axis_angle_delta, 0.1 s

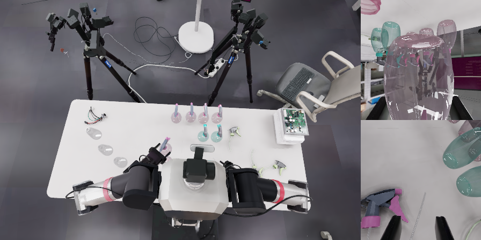R 127 -209 99, 49 49 -72, 86 -40 32, 39. L 195 162 233, 73 -54 -42, 59 81 0, 70. Camera -6 52 1386, 32 2 -95, 5 -100 0

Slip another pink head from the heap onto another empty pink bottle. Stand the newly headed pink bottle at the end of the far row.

right position: -2.9 -4.3 -1.2; rotation: 0.05 0.65 -0.75 17.8; gripper: 3.8
left position: 0.0 0.0 0.0; rotation: 0.33 -0.94 0.08 0.1; gripper: 3.0
